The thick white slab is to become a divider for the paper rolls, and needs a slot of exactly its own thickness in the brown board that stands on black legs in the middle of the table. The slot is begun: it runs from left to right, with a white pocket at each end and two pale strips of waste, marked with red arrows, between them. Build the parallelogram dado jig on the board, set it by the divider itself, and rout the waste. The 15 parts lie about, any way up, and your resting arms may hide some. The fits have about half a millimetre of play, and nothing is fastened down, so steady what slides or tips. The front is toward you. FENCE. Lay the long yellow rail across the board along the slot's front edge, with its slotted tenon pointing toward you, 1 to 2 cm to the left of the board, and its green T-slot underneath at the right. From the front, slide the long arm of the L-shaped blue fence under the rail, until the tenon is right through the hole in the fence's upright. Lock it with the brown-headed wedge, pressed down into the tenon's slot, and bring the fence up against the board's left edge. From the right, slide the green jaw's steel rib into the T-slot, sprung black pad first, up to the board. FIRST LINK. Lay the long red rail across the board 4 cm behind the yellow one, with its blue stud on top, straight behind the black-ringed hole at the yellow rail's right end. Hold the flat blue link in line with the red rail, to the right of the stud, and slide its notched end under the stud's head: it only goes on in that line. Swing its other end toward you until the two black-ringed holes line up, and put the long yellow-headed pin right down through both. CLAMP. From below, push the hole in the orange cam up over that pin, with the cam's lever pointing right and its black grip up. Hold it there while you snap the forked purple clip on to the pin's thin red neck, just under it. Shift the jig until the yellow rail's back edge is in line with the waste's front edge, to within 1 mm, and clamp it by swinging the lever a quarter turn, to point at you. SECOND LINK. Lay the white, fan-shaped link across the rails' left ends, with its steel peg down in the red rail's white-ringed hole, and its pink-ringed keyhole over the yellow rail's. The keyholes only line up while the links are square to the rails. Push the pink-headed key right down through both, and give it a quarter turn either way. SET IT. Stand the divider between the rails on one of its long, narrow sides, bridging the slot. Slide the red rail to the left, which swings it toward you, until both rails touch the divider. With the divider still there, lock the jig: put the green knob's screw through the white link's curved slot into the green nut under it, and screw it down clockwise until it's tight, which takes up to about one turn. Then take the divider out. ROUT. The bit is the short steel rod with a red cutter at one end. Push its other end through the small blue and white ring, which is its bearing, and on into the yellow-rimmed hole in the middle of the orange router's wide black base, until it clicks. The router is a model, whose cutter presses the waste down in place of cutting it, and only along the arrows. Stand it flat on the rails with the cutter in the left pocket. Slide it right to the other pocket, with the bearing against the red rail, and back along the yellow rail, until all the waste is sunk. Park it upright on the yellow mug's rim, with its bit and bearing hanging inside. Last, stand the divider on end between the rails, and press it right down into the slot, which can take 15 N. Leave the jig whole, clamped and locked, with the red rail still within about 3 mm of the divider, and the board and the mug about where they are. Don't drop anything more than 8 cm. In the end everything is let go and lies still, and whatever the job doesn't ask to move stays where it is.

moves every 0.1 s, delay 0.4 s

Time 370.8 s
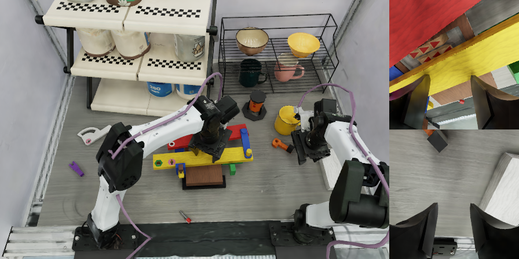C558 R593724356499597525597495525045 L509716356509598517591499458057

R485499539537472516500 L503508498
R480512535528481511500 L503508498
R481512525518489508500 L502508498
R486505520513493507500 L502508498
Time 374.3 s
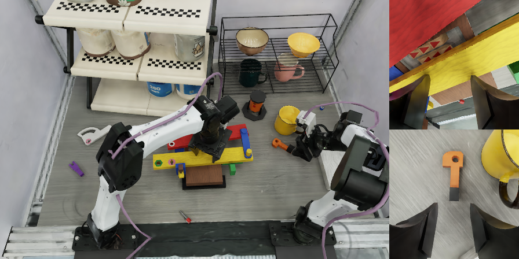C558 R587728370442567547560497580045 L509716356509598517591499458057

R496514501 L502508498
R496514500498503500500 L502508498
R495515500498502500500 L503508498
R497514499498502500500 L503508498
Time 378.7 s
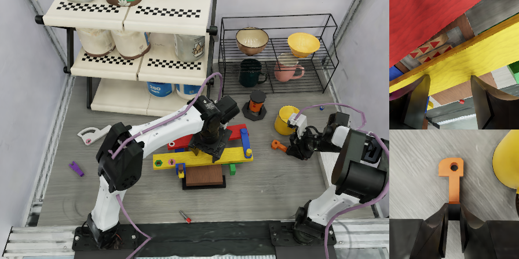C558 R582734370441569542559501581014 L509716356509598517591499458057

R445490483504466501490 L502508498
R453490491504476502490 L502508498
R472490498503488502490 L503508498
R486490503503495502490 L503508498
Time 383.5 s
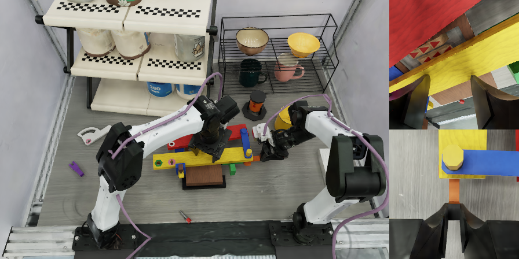C558 R554723357428570497492496600014 L509716356509598517591499458057

R501497500 L503508498
R501498500 L502508498
L502508498
L503508498
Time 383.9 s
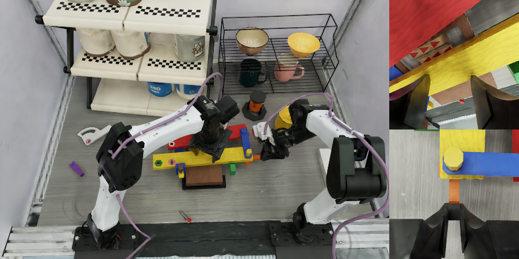C558 R554721357428570497492496600014 L509716356509598517591499458057

L503508498
L502508498
L502508498
L503508498
L502508498
L502508498
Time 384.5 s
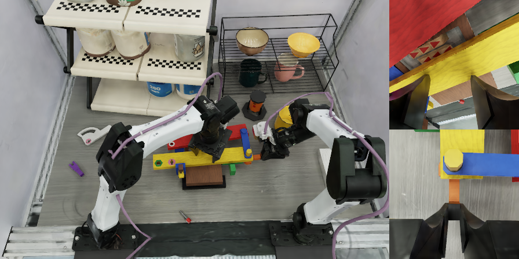C558 R554721357428570497492496600014 L509716356509598517591499458057

L503508498
L502508498
L502508498
L502496499499500500500
L501484500500500500500
L501476500
L500469499
L497466498
L495467497
L493475496
L493481495
L493487496
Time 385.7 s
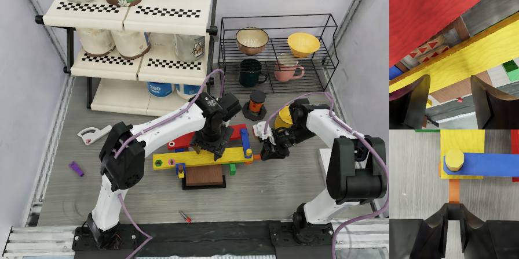C558 R554720357428570497492496600014 L510713357510598516591498458057

L494488496
L495488497
L496488498
L497489498
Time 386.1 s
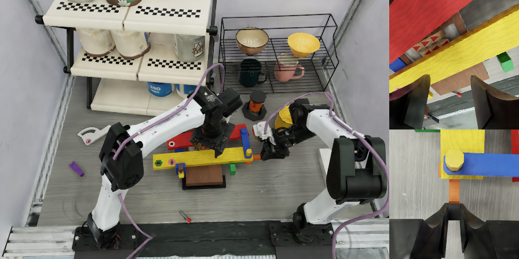C558 R554720357428570497492496600014 L510709357510598516591498458057

L498490499
L499493500
L499494500
L500495501
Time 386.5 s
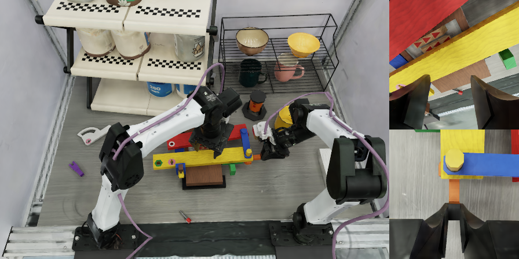C558 R554720357428570497492496600014 L509708356509598515591498458057

L500496501
L500496501
L500496501
L500496501
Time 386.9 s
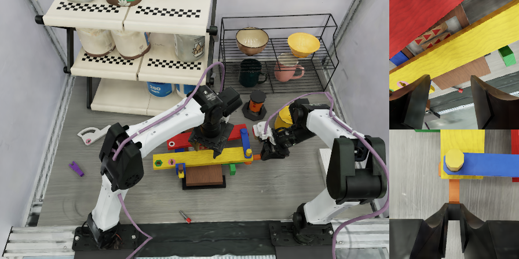C558 R554720357428570497492496600014 L509707356508599515591499458057

L500496501
L500497501
hold
hold
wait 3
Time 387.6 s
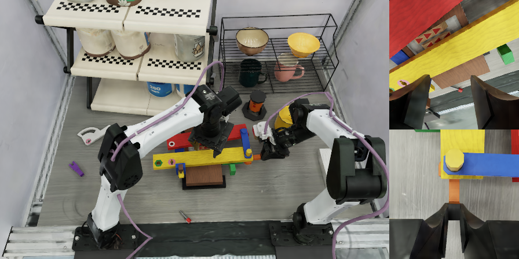C558 R554720357428570497492496600014 L509706356509598516591498458057

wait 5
L481482509507491496500
L461462518515483492500
L438466525518472495500
L425477534519465498500
L421500535517460503500
L420522530513459507500
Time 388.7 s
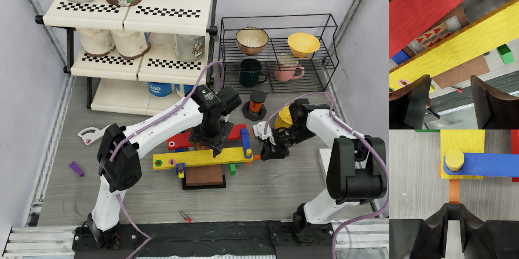C558 R554720357428570497492496600014 L507705356510598518591498460057

L420528523513459508500
L418522519515459507500
L417517513518459506500
L417515508520460506500
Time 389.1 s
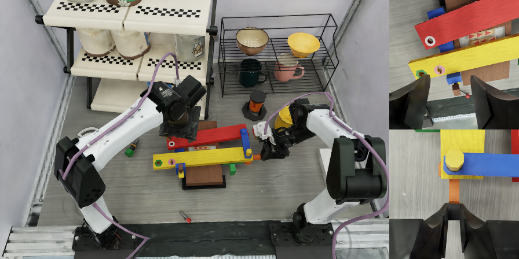C558 R554720357428570497492496600014 L485696362504593537600500490057

L417519500520460508500
L417521495519460509500
L418523488519460510500
L419523483520460510500
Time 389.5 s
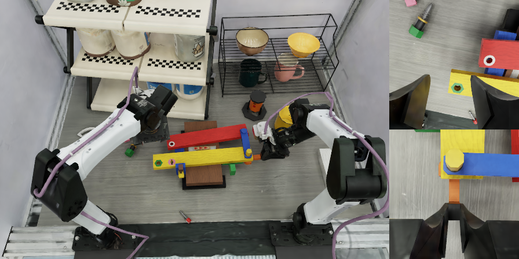C558 R554720357428570497492496600014 L459703364481588544595506529057

L421526474520461512500
L423527469519461513500
L430532472517465513500
L436535476515470513500
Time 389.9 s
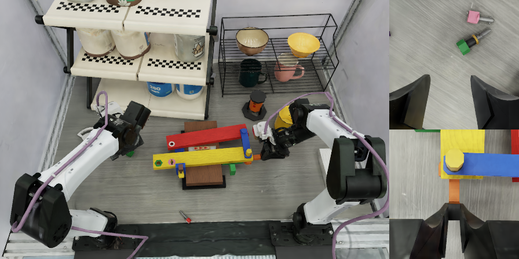C558 R554720357428570497492496600014 L435710359457578546577505563057

L451534490511480510500
L463531502508489508500
L478517510506495506500
L487509510503499505500
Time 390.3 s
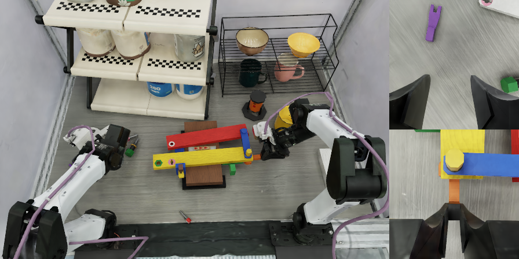C558 R554720357428570497492496600014 L414720348435566537549500587057

L493503506501500504500
L493503500499499504500
L493505495497499504500
L493506493496498504500
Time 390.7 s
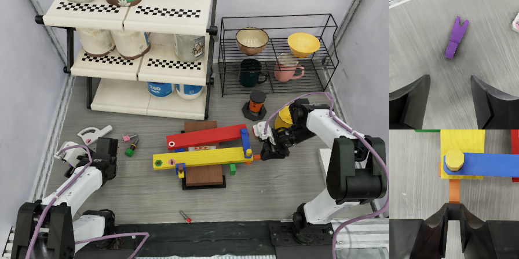C558 R554720357428570497492496600014 L404729346427560533537494593057

L493506493495498503500
L495505495496499502500
L497502497
hold
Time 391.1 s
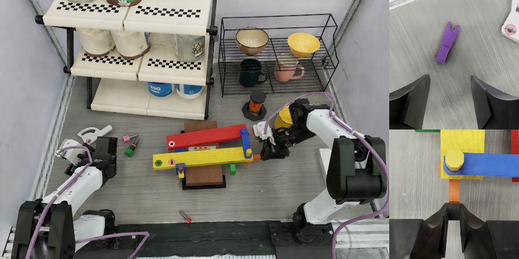C558 R554720357428570497492496600014 L404728348427558536538491592057

hold
hold
hold
L495506501501500500495
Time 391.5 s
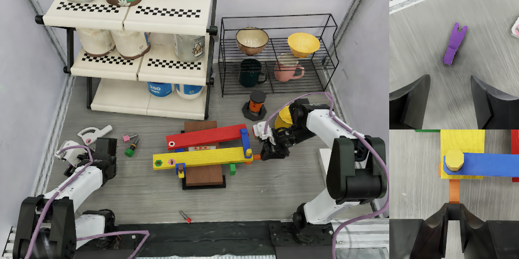C558 R554720357428570497492496600014 L402729347425558533537496593057

L490510503501500500495
L490511503
L492510507
L495508511502503499500
L495508511502503498500
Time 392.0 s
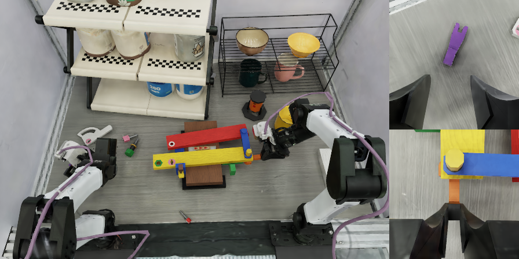C558 R554720357428570497492496600014 L401730346425558532537496593054

L497508510502504498500
L498506511502504497500
L499506511502504497500
L498507511502503497500
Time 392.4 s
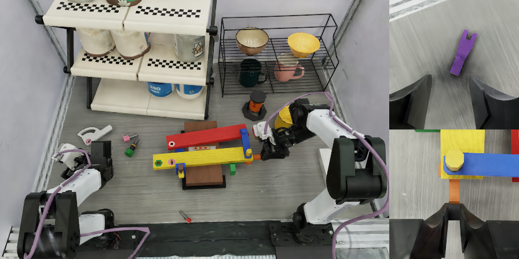C558 R554720357428570497492496600014 L397733346423556530535498594052

L499507510502503497500
L501505509502503497500
L503503509502503497500
L504502508502503497500
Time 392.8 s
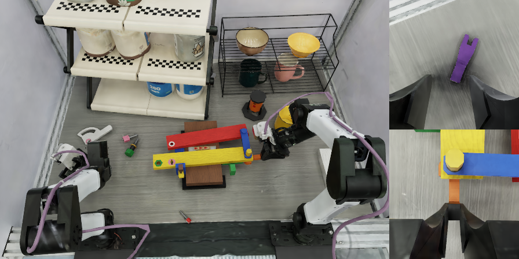C558 R554720357428570497492496600014 L395734347423556530535498593052

L504503506501503497500
L505503506501503496500
L505503505501503496500
L504503504501502497500
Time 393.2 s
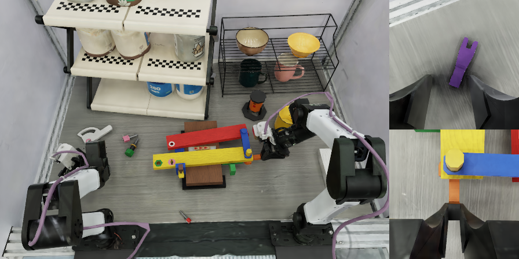C558 R554720357428570497492496600014 L393735347423555531536498593052

L503501504
L501500503
hold
L501500501501500499495
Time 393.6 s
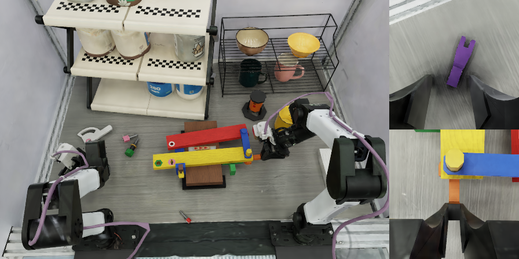C558 R554720357428570497492496600014 L394736348424556532537497593052

L501500501500500499495
L500500501500500500495
L500500501500500500495
L500500501501500500495
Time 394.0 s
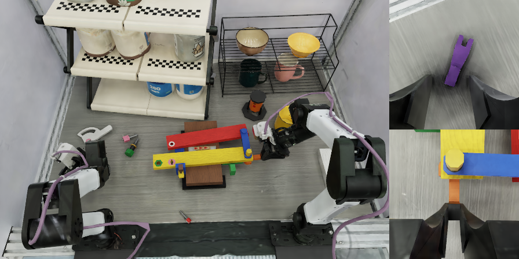C558 R554720357428570497492496600014 L394736349425557533538496592052

L501500501501500499495
L501500501501500499495
L501500500500500500495
L501500501500500500495
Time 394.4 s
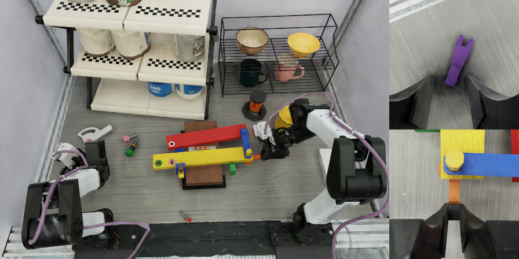C558 R554720357428570497492496600014 L394736349425557533538497592045

L501500501500500500495
L500500501500500500495
L501500500500500500495
L501500501500500500495
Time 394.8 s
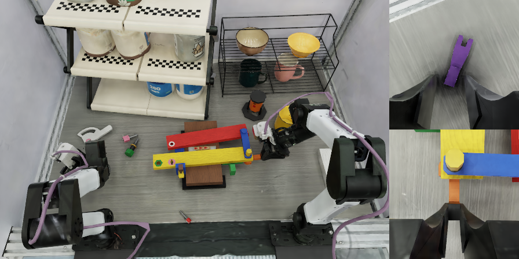C558 R554720357428570497492496600014 L394736349425557533538496592039

L501500501500500500495
L500500500500500500495
L500500500500500499495
L500500500500500499495
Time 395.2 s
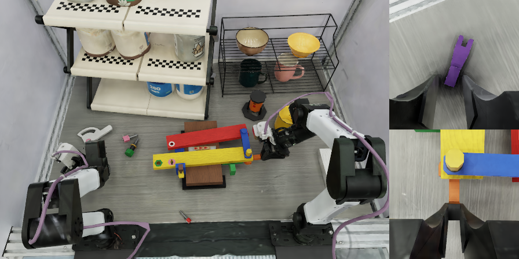C558 R554720357428570497492496600014 L394736349425557533538496593032

L501500501500501499495
L501500501500501500495
L501499500500501500495
L500499500500501500495
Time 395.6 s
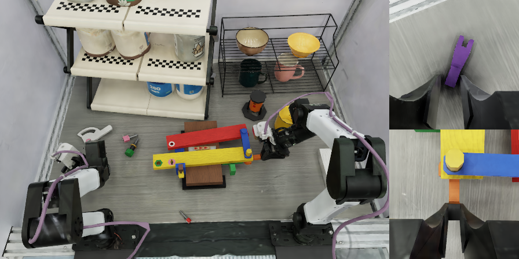C558 R554720357428570497492496600014 L394736349424557533537496593026

L500499500500500500495
L500499500500500500495
L500499500500500500495
L500499499500500500495
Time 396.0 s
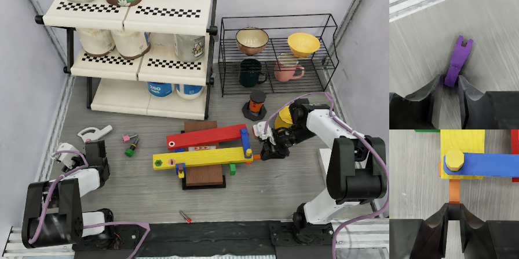C558 R554720357428570497492496600014 L394736349425557533537496593020

L500500499500500500495
L500500499500500500495
L499500498499500501495
L499500498499500501495
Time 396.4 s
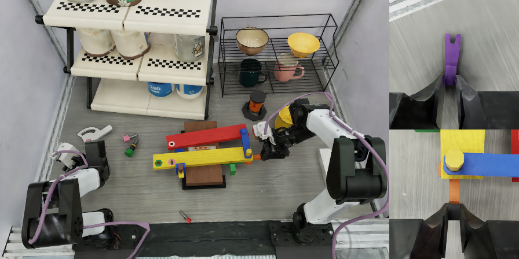C558 R554720357428570497492496600014 L395736349425557533538496592015

L499500498499500501508
hold
hold
hold
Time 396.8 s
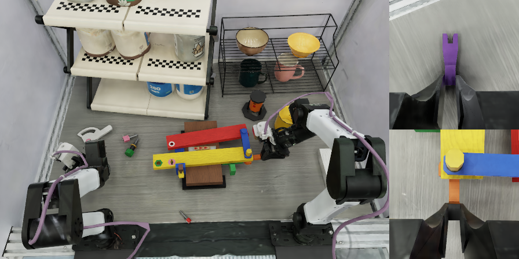C558 R554720357428570497492496600014 L395736349426558534538495592014

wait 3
L499487499
L499474500
L514459516500505501500
L529449534500511501500
L548455545499516501500
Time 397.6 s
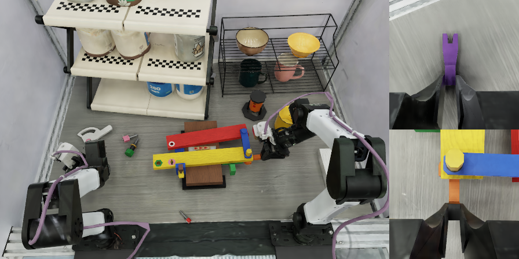C558 R554720357428570497492496600014 L395736349426558534538496592014

L557466545497517501500
L562477539496516502500
L565480535497515503500
L570477531500515503500
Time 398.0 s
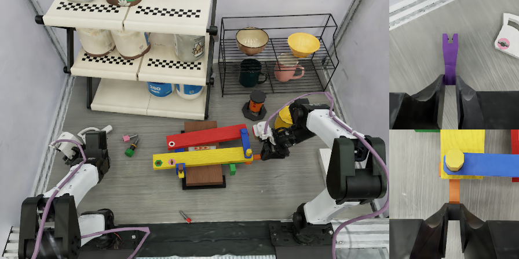C558 R554720357428570497492496600014 L400724356429557542547493588014

L572475528502515503500
L575477521502514503500
L576479516503514503500
L578481508503513503500
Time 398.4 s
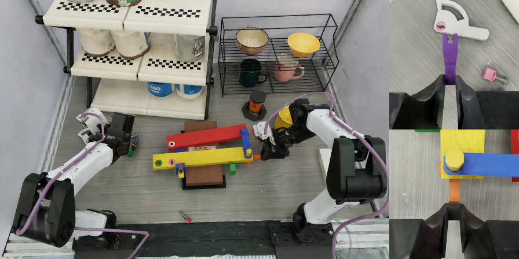C558 R554720357428570497492496600014 L422716370441558556567496575014

L578482502503513503500
L578483495504513503500
L578484490504513503500
L576486483504513503500
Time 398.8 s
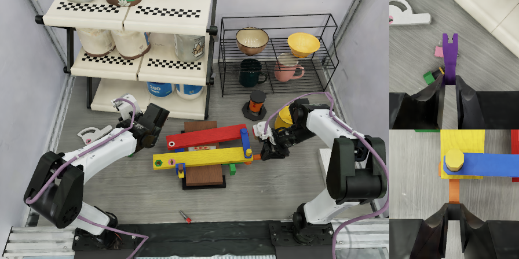C558 R554720357428570497492496600014 L449709378454557568581497558014

L576487478505513502500
L573489471505513502500
L572490466505513502500
L569492461506513502500
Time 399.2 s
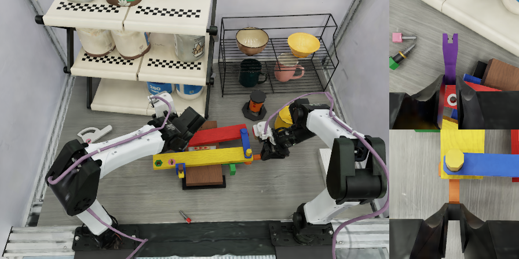C558 R554720357428570497492496600014 L476705376468556577591497540014

L567494457506513502500
L562497451506513502500
L560498448506513501500
L555501443507513500500
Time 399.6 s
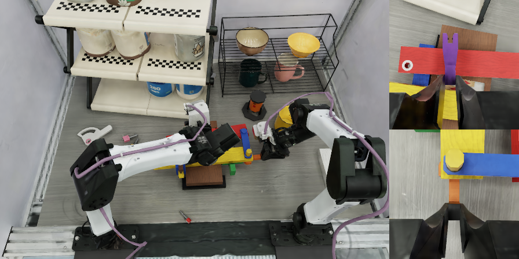C558 R554720357428570497492496600014 L502702366484554582598497521014

L552503440507513500500
L543518446507510499500
L536532453506508499500
L521552478505503499500
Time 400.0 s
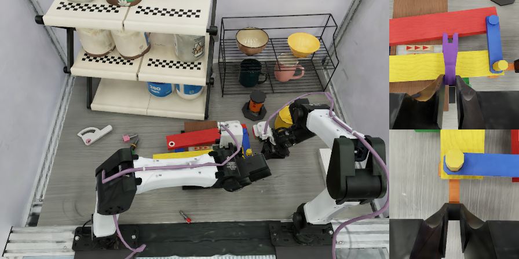C558 R554720357428570497492496600014 L524702349500552585600497502014

L513564499505500497500
L507559518505498497500
L508548529505497496500
L511524526504497494500
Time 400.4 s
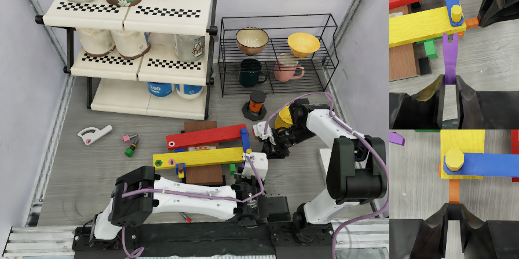C558 R554720357428570497492496600014 L538708330513550585599499486014

L510508519504497494500
L507502509504499496500
L504502505503499498500
L502503504503499499500
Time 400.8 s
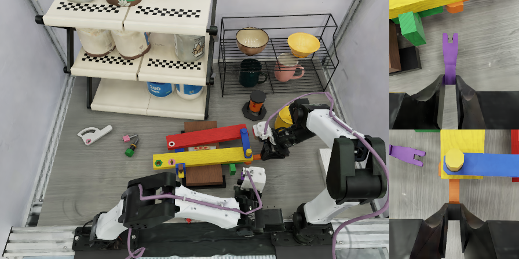C558 R554720357428570497492496600014 L539726331513550586599501485014

L500504504503498500500
L499504504503498500500
L498504504
L499502503
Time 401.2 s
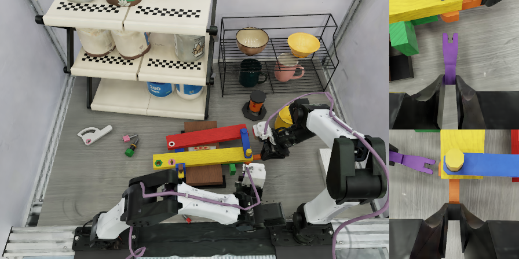C558 R554720357428570497492496600014 L541726334514549586599496485014

L499500502
hold
hold
hold
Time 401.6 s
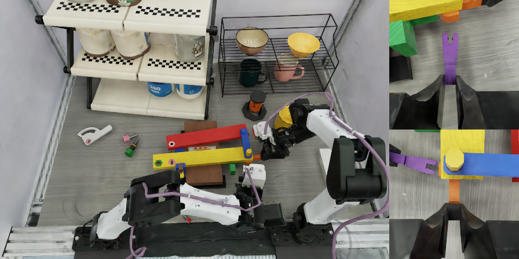C558 R554720357428570497492496600014 L541727334514547587599497486014

hold
R500499500 L499498503
L498496505499500500500
L498494506
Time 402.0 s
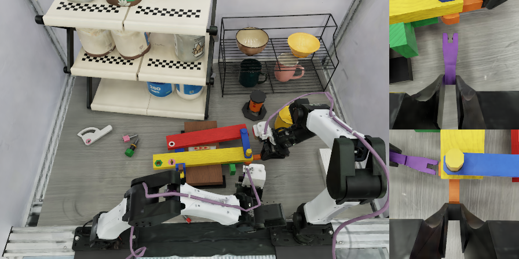C558 R554720357428570497492496600014 L541727335513546588599497487014

L498494508
L500494508498501500500
L501493505497502499500
L503492504497502499500
L504492502497502498500
L505491500497502498500
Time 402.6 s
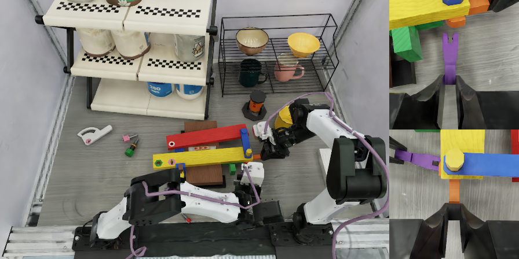C558 R554720357428570497492496600014 L540728337511546588599498488014

L506491499497503497500
L506491498497503497500
L506491497497503497500
L505491497497502497500
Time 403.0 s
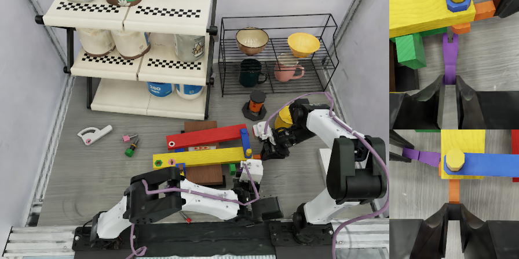C558 R554720357428570497492496600014 L539728339510546588599500489014

L505491497497502497500
L505491497497502497500
L504490498498502498500
L503490499
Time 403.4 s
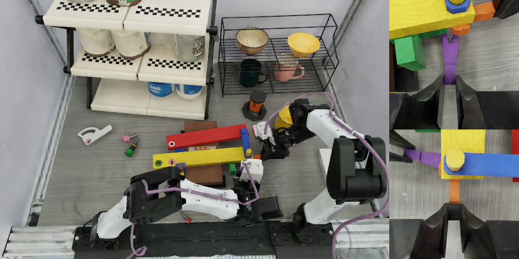C558 R554720357428570497492496600014 L539728339510546588599500488014

L502492500
L501497500
hold
hold
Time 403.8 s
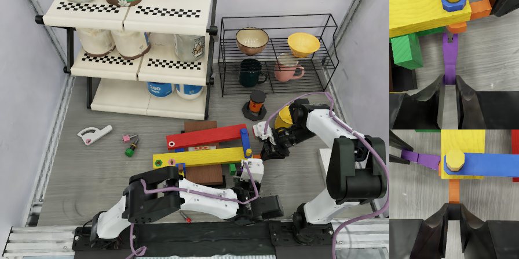C558 R554720357428570497492496600014 L540727339513548587599498487014

hold
L501499500
L502497500502499499500
L502496500
L502495501
L502494501
L502494502
L503494504
L503494507
L503495509
L504494511
L505495510
L505496509
